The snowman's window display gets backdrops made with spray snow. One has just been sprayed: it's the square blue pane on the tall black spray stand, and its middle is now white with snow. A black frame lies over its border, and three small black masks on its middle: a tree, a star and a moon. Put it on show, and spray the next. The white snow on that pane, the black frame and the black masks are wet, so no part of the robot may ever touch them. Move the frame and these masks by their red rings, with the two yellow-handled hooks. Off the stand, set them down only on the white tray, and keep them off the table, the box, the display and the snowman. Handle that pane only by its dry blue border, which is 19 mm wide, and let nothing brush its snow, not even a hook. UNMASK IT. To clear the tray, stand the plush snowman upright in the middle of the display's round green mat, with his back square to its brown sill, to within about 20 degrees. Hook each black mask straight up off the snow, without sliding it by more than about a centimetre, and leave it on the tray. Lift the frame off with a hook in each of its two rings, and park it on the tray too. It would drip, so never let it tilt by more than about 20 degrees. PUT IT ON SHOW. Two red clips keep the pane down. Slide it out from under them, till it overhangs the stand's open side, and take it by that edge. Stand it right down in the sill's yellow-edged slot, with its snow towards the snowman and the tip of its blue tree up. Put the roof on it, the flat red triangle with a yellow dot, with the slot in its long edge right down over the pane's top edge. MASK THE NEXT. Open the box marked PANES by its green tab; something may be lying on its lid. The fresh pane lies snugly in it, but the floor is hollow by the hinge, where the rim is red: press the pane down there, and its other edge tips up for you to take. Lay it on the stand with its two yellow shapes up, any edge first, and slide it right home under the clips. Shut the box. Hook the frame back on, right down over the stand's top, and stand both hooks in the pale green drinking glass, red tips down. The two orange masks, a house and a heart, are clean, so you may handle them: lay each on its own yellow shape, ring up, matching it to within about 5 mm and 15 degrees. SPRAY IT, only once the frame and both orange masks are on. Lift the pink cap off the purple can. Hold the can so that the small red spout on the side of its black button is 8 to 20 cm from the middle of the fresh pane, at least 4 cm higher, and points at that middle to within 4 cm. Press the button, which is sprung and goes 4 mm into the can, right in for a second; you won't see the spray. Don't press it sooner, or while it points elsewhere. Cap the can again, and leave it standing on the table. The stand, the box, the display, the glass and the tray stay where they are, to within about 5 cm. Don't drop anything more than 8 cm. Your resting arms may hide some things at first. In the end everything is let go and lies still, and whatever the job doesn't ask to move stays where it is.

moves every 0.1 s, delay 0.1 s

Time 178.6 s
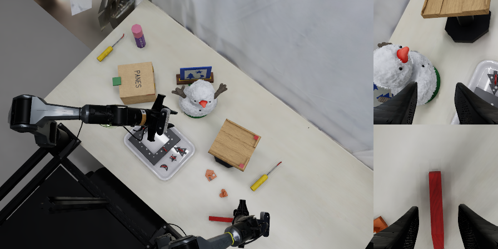C576 R553802234502600500493501400041 L492761321570569516477543413040

hold
hold
R502510501
R504518501
R505519501
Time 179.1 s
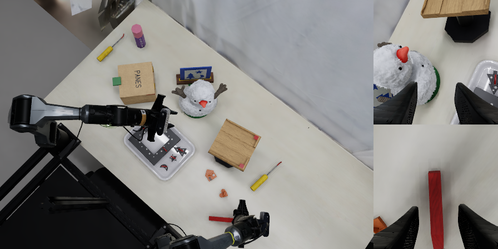C576 R553804234500600500493500400041 L492761321570569516477543413040

R506518502
R505517501
R504515501
R503513501
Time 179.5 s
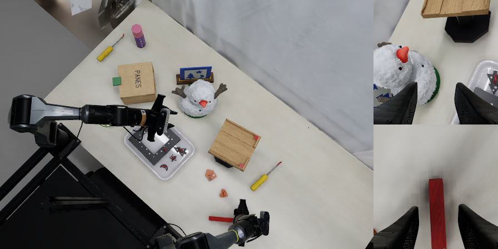C576 R554809234500600500493500400041 L492761321570569516477543413040

R502511500
R501511500
R500510500
R500510500
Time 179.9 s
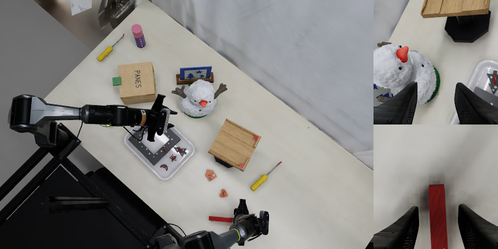C576 R554813235500600500493500400041 L492761321570569516477543413040

R501508500
R501505500500499499460
R500503500500499499460
R500501500500499499476
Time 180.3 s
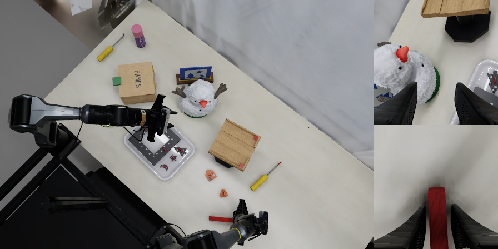C576 R554815235500600500493500400021 L492761321570569516477543413040

R500501500500499499486
R500501500501499499486
R500501501501500499486
hold
hold
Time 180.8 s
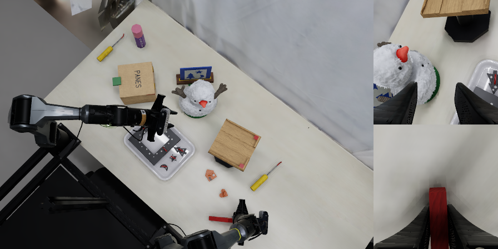C576 R554815234500600500493500400016 L492761321570569516477543413040

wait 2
R500484500
R500466500
R495455511502500500490
R492450523503501501490
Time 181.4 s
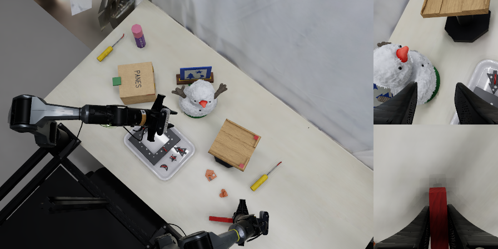C576 R554810235501600501493501400016 L492761321570569516477543413040

R487451539506502500490
R483453551508502500490
R481453555510502499490
R481452556511502499490
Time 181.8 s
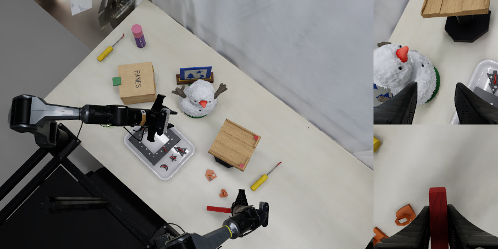C576 R550794249501600508491508401016 L492761321570569516477543413040

R479451555512502499490
R478451555512502499490
R476453556512501499490
R475454557512501500490
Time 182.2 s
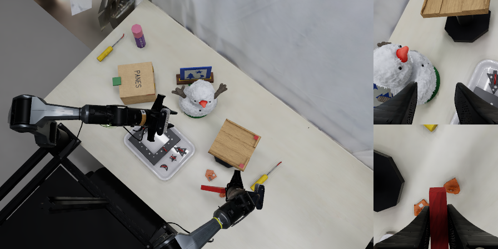C576 R543781267503598520490520403016 L492761321570569516477543413040

R477462552510501500490
R481469547509502500490
R483474543508502500490
R488482530506501501490
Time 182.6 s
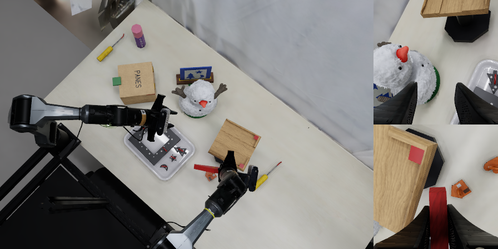C576 R538772281503596529488529405016 L492761321570569516477543413040

R490487530505501501490
R490488536506501501490
R490487543507502501490
R493488534507502500490
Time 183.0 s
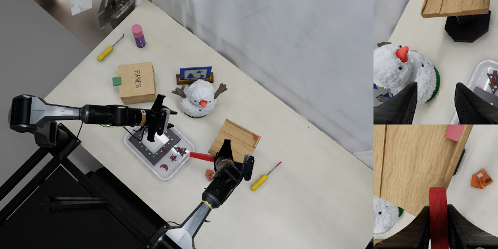C576 R534769291502594533487533407016 L492761321570569516477543413040

R494490536508503500490
R493492540508503500490
R491493547509503501490
R493493536507503501490
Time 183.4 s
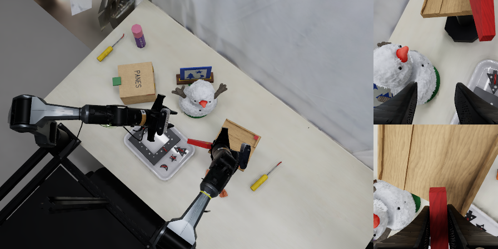C576 R531769304502592540483539410016 L492761321570569516477543413040

R489496534507502501490
R484499536507502502490
R481501539507502503490
R485499532506501503490
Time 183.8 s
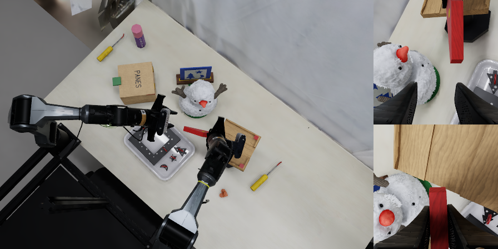C576 R528770312501590543480543412016 L492761321570569516477543413040

R485500524504500503490
R484500518503499503490
R484501515502499502490
R485500514502499502490
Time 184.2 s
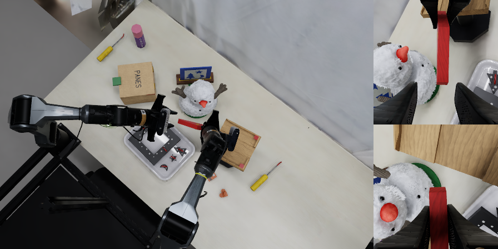C576 R522774319497590544477543413016 L492761321570569516477543413040

R488499512
R490498511502500501490
R491496510502500501490
R491497509502499502490
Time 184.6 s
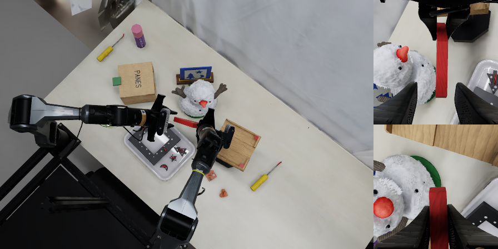C576 R519776321496590544476542412016 L492761321570569516477543413040

R492496510
R492496510
R494495509
R496493508
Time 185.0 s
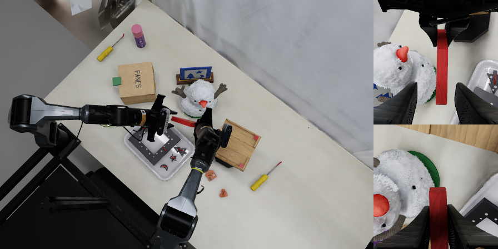C576 R516778322494590544476541412016 L492761321570569516477543413040

R498493506
R498493506
R498493506
R498493505
R499493505
R500495503
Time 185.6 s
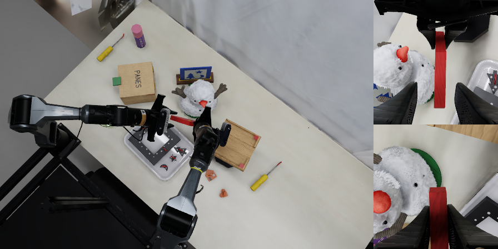C576 R516777323494589544476542412016 L492761321570569516477543413040

R500496502
hold
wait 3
L507506502501500499500
L513513504
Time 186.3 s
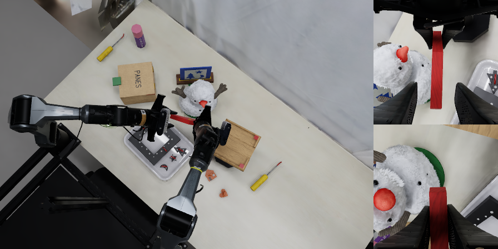C576 R516776324494589545477543413016 L492761321570569516477544413040

L518518505
L519520505501500498500
L516513504
L515508504
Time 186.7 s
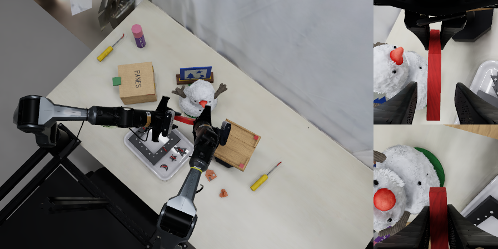C576 R516776324494589545477543413016 L496768322571569517477545414040

L514507504
L513507504
L511503504
L511501504
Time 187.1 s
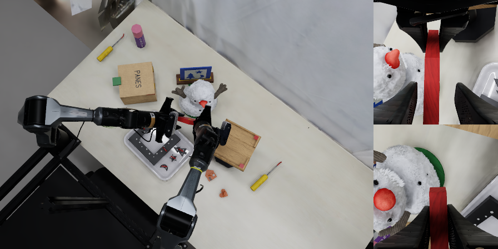C576 R516776324494589545477543413016 L498771322570569517476545414040

L512501505
L512502505
L512502505
L510501505
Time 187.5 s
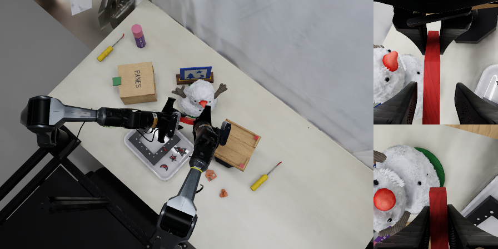C576 R516776324494589545477543413016 L500773322570569517476545414040

L508499504499499498460
L507497504499499498460
L507496503500499498477
L505498502500500499485
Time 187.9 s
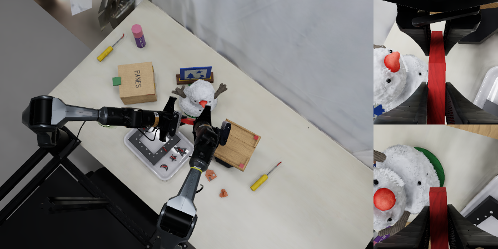C576 R516776324494589545477543413016 L501773323571569517477545414016

L505499502499499499485
L505499502500500499485
L504498501
R498500500 L502499500
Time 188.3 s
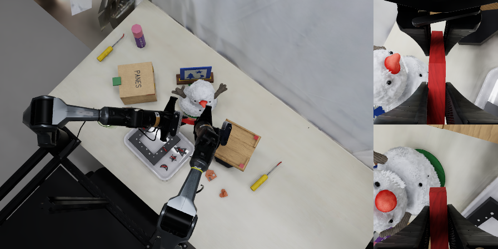C576 R517776324495589546477543413016 L502773324571568517477545414016

R497501500
R497501500
R497501500
R497501500
R497501500
R497500500
R497501500
R497501500
R498501500
R498501500
R498500500
R498500500
R498501499499500501525
R498500499499500501525
R500500500500500501519
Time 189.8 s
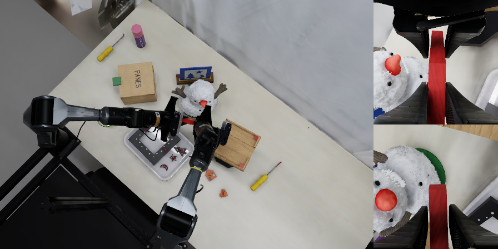C576 R514776324493589545477542412037 L503772323572567517478546414016

R509500499 L498500501
R512499499 L497500501
R511500499 L497501501
R508500500 L497501501
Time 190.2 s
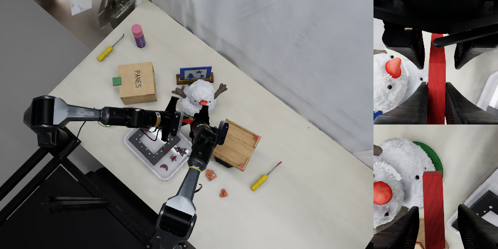C576 R514776324492589545477542412040 L503772323572567517478546414016

R506487493 L498501501
R506474487
R509472474500498495510
R512476465499496490510
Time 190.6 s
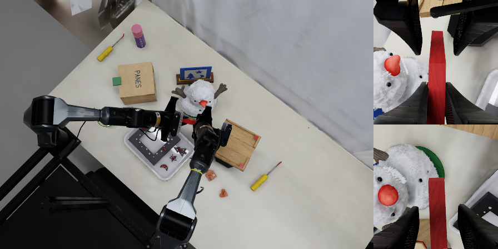C576 R516772322493588546476544413043 L502773324571568517477545414016

R509488471498496491505
R511500467496495489500
R513506462495494487500
R515507461495493486500
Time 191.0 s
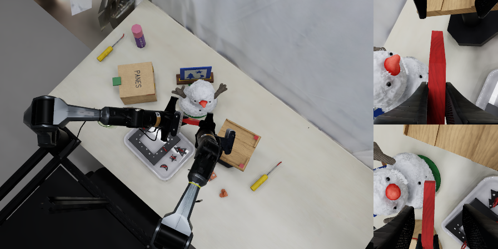C576 R520766310502589545486545412050 L502773324571568517477545414016

R517506462497493485500 L499489511498497498490
R518507463497493484500 L499478522495495497490
R518507463497493484500 L498472530494493497490
R518509463497493484500 L497471533493493497490
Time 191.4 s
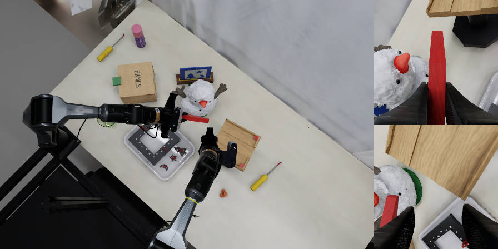C576 R524767300511589543499544410050 L502769328572567518481543412016

R518511463497493484500 L496475534493494497490
R517512465497493484500 L496478534493495497490
R518515466497492484500 L496482536493495497490
R519517467497492483500 L496484538492495497490
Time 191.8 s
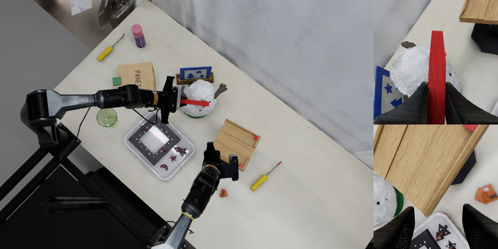C576 R529770288523588542512540409050 L502761340573566518490537408016

R519518469497492484500 L496487538492495497490
R521520473498492484500 L497495539492496497490
R522521476498492483500 L497503540491496497490
R522521479498492483500 L498508538491497498490
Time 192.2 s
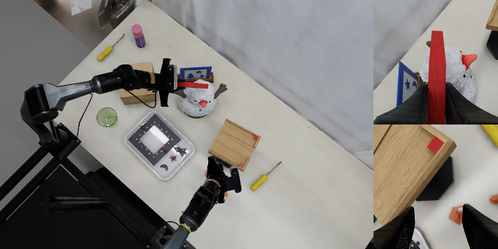C576 R536777276535584542528534410050 L500755355575564517498528404016

R524521483497492483500 L498513538490497498490
R527522486497491483500 L499516538490497497490
R527522488497491484500 L499518537490498497490
R529525490497491485500 L499521536491498497490
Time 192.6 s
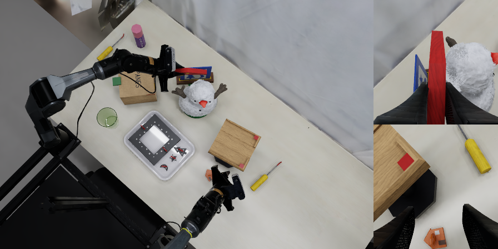C576 R543782271546578543539527412050 L499758367576563514503519402016

R530525492497491485500 L499523535491498496490
R529524494497491486500 L499523533491498496490
R531524495496490485500 L500524532491499495490
R532523496497490485500 L501523530492499495490
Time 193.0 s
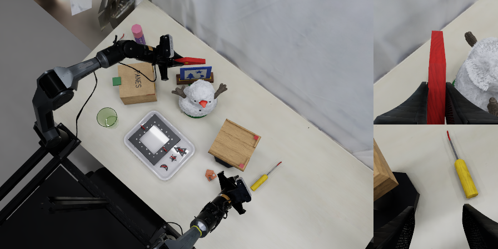C576 R554791268554570546552515416050 L498766382579560511508508401016

R529521496498491487500 L502520526493499495490
R517515498499493491500 L502514516494500496490
R512513499499493493500 L507508506496501498490
R511513499499494494500 L511504500
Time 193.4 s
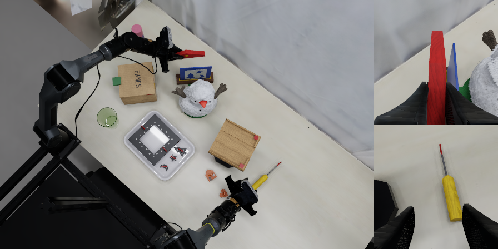C576 R563796267559564549559507420050 L499771390581557510511502401016

R511514498499494494500 L513504497
R510511499500495494500 L512506495
R508508501500495495500 L511507494
R507506501500496496500 L509507495
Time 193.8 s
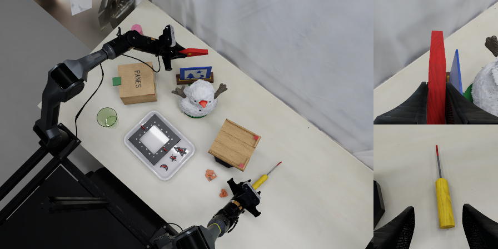C576 R566800266560561552563503423050 L502770390582556510510502401016

R507506502500496496500 L508506495
R507506502501496496500 L507506495
R507505502501496496500 L508506495
R505504502501497497500 L506506495
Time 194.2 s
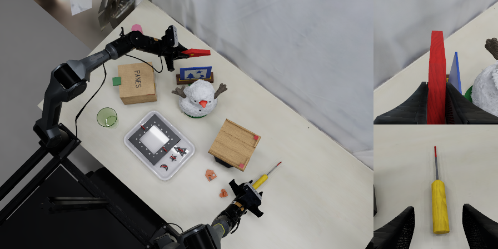C576 R568802265561559553566500425050 L504771390582557509510502401016

R503502502 L504506495
R501501502 L502506495
R500501502 L502505495
R500501502 L502505495
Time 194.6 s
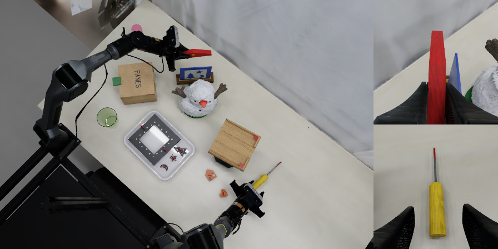C576 R569802265561558554567499425050 L505771390582557509510502400016

R500502502 L502504496
R500501502 L501503497
hold
hold
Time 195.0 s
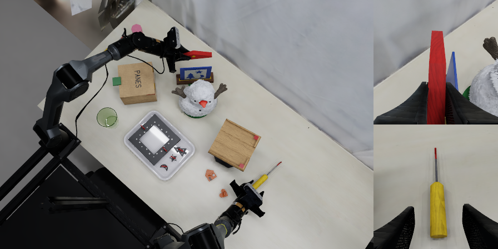C576 R569802266561557555567500426050 L505772389582557508509501400016

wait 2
L499502493
L499503488
L499504486
L500500488
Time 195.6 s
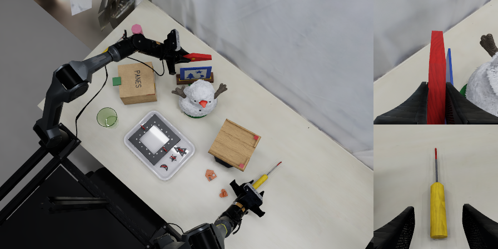C576 R569802266561557555567500426050 L505774386581558506508500400016

L499498491501499500490
L499496495
L499498496
L498501497
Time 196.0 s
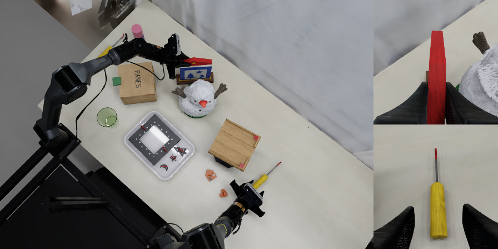C576 R569802266561557555567500426050 L506774383581559506507500400016

L498504496
L499503496
hold
L499497500
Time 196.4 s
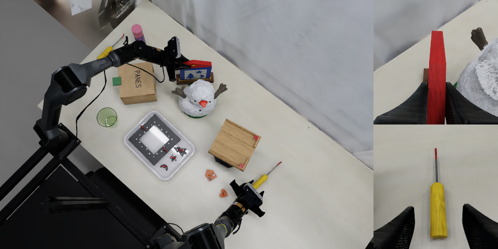C576 R569802266561557555567500426050 L505776381580559506508500400016

L499496502
L499496502
L499498502
hold
